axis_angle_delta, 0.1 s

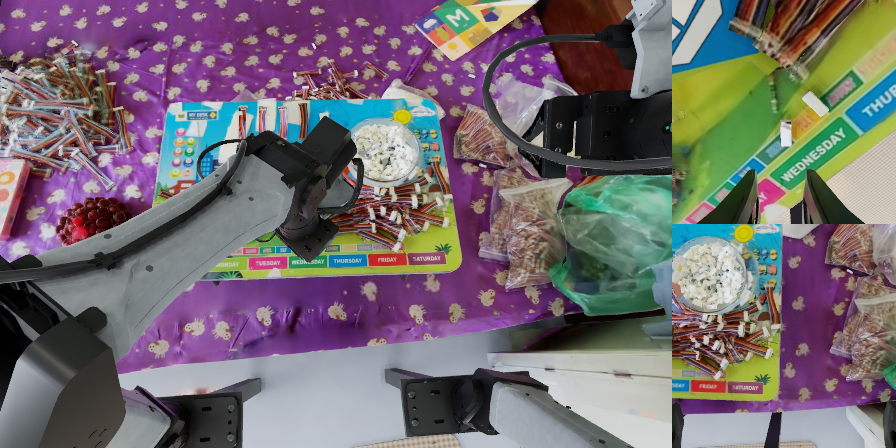R 278 -275 301, 46 2 -89, 1 -100 -1, 98. L 267 19 54, 3 -3 -100, -73 -68 0, 24. Camera 91 -6 612, 33 -5 -94, -6 -100 3

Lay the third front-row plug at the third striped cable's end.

right position: 0.0 0.0 0.0
left position: 0.3 -0.6 -1.1; rotation: -0.65 -0.72 0.24 2.6; gripper: 2.5
